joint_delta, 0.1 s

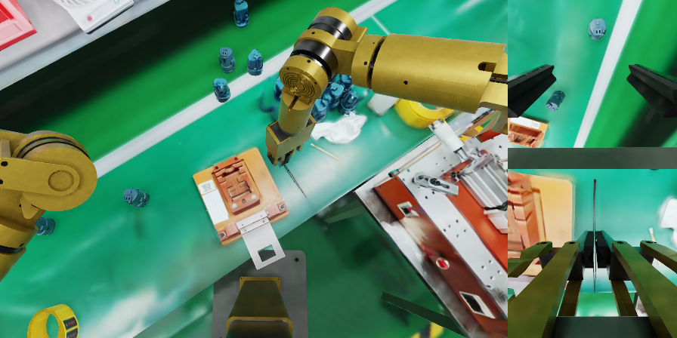R joints -8 98 146 38 -68 65 27, 406 -57 54, -1 0 -100, 53 -85 0, 3. L joints 2 107 -128 -113 113 135 -51, 281 497 181, 1 1 -100, 64 77 2, 91. Camera 201 -3 766, 25 2 -97, 1 -100 -2

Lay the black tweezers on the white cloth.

R546495518510513534500497
